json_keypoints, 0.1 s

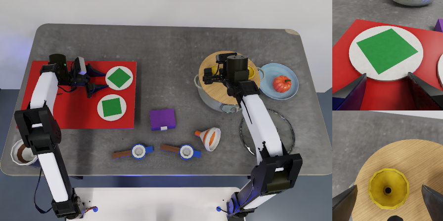R 490 -236 210, 71 9 -70, 12 -99 1, 80. L 501 224 109, 24 -83 -50, -96 -28 1, 50. Camera -1 -3 993, 38 -3 -92, -1 -100 3
{"right": {"points": [405.4, -246.2, 293.7, 484.2, -186.4, 209.4, 496.7, -285.4, 210.0]}, "left": {"points": [472.1, 324.5, 168.9, 467.6, 214.6, 109.5, 534.9, 234.4, 109.1]}}

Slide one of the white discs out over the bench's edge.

{"right": {"points": [404.4, -246.0, 293.2, 481.8, -186.1, 207.6, 494.5, -285.6, 208.2]}, "left": {"points": [472.8, 300.6, 167.2, 469.0, 191.5, 105.9, 536.9, 212.7, 105.2]}}
